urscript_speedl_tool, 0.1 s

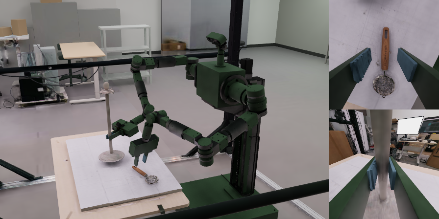R -307 796 1733, -68 19 -71, -72 0 70, 18. L -130 876 1596, -21 95 22, 75 2 66, 48. Base. Camera 948, 0 34 94, 100 0 0

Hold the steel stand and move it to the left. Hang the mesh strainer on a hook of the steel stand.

speedl(in_tool([0.000, 0.000, 0.000, 0.00, 0.00, 0.00]), a=5) # right
rq_move(255) # right
speedl(in_tool([-0.001, 0.013, 0.102, -0.07, -0.19, 0.10]), a=5) # left
rq_move(107) # left
set_base([0.000, 0.000, 0.00])
